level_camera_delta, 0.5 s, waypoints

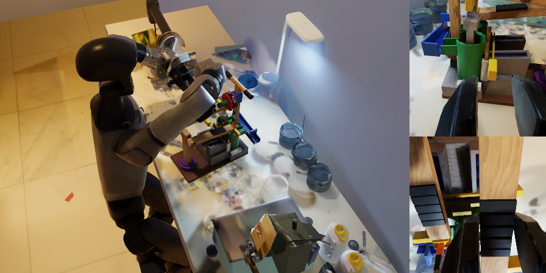R 6 848 855, 2 99 13, -51 -10 85, 22. L -35 880 981, 56 22 -80, -81 -5 -59, 22. Camera 1028, 0 75 67, 100 0 0

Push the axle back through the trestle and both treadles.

R500500500500500500478 L419508501516517515501
